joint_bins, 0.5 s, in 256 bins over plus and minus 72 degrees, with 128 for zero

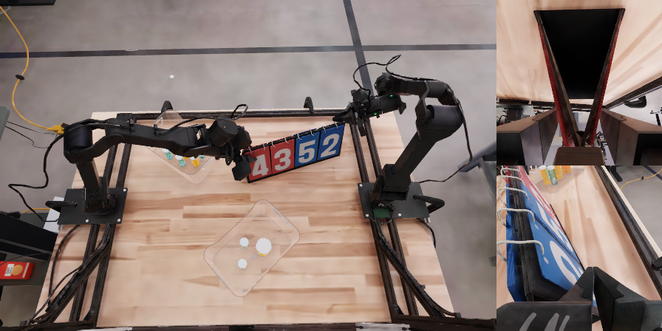R joints -95 100 55 -54 -61 -92, 270 -332 113, 1 88 -48, 99 -8 -14, 0. L joints 15 108 69 -2 -1 0, 137 -33 116, 21 -72 -66, 96 27 0, 42. Camera -311 -26 931, 45 0 -90, -2 -100 -1

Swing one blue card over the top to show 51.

139 137 160 89 166 79 0 128 128 128 128 128 128 0
